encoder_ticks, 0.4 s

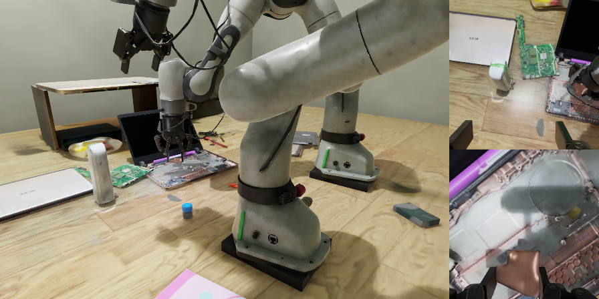R joints 21 28 17 -118 -12 145 93, 470 101 62, -1 0 -100, -74 -67 0, 49. L joints 4 -64 6 -163 1 126 7, 349 309 393, 46 -2 -89, 0 -100 2, 88. Camera -290 772 437, 58 -74 -32, -79 -62 0
2286,2372,2238,700,1913,3699,3108,49,2092,1320,2116,193,2062,3479,2129,88

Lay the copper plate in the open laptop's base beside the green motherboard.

2320,2438,2216,750,1890,3716,3134,9,2092,1320,2116,193,2062,3479,2129,88
